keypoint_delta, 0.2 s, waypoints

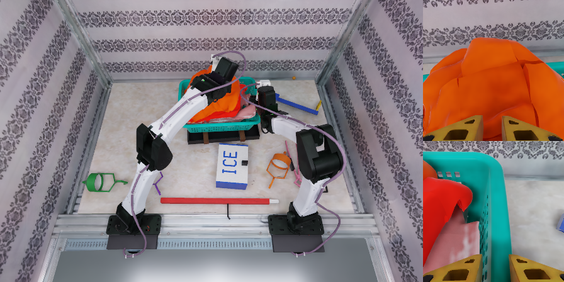R 186 799 671, -6 50 87, 100 3 5, 16. L 12 683 672, 0 57 82, 100 4 -3, 11. Camera 945, -1 87 50, 100 2 0

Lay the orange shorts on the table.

R500500500515500501485499499 L497468482490481512513483511
